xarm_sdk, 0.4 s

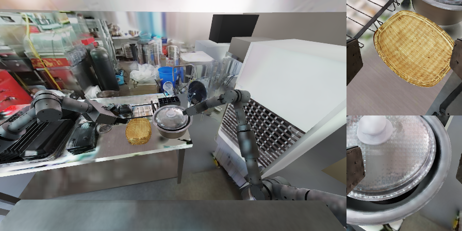R 645 -104 203, 58 41 -70, 58 -82 0, 75. L 556 288 222, 51 -42 -75, -67 -74 -4, 77. Base. Camera 81 0 655, 75 0 -66, 0 -100 1
right.set_servo_cartesian([645.2, -103.6, 202.5, 179.8, -45.4, 35.5])
right.set_gripper_position(812)
left.set_servo_cartesian([556.1, 287.5, 221.7, -177.1, -41.3, -43.8])
left.set_gripper_position(834)
base.move(0.0, 0.0, 0.0)

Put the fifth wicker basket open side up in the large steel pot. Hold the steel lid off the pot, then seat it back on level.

right.set_servo_cartesian([663.7, -33.9, 212.5, 180.6, -43.2, 48.4])
right.set_gripper_position(792)
left.set_servo_cartesian([559.8, 286.3, 225.2, -179.9, -40.2, -40.8])
left.set_gripper_position(842)
base.move(0.0, 0.0, -0.1)
